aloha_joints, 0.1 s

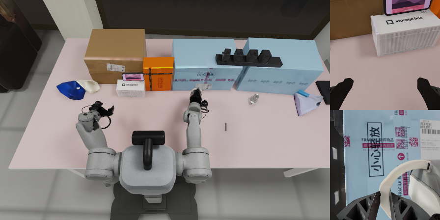R joints -90 -81 92 -108 94 -14 -30, 563 -301 210, 95 -24 -20, -19 5 -98, 12. L joints 90 -89 -121 -117 37 48 -70, 460 308 161, 78 -21 -60, -25 -97 0, 82. Camera -189 -46 1276, 48 -2 -88, -1 -100 2
[1.579, -1.548, -2.118, -2.043, 0.645, 0.846, -1.222, 1.00, -1.579, -1.408, 1.598, -1.890, 1.633, -0.246, -0.523, 0.15]

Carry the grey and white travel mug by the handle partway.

[1.577, -1.550, -2.121, -2.043, 0.653, 0.843, -1.227, 1.00, -1.599, -1.397, 1.568, -1.921, 1.670, -0.176, -0.514, 0.00]
